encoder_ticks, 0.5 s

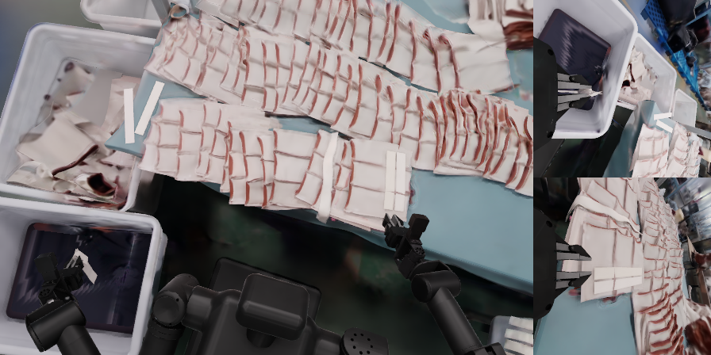R joints -53 -91 77 -123 -99 16 -17, 429 -323 113, 65 27 -71, 20 -96 -18, 22. L joints 69 3 86 -127 44 55 -38, -31 629 150, 51 29 -81, 50 -87 0, 10. Camera 151 39 1454, 21 6 -98, 31 -95 0
1445,1017,2929,653,923,2227,1851,22,2831,2079,3027,601,2554,2669,1621,10

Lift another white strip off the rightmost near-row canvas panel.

1436,1108,2923,743,933,2250,1850,23,2832,2083,3027,601,2554,2672,1623,45
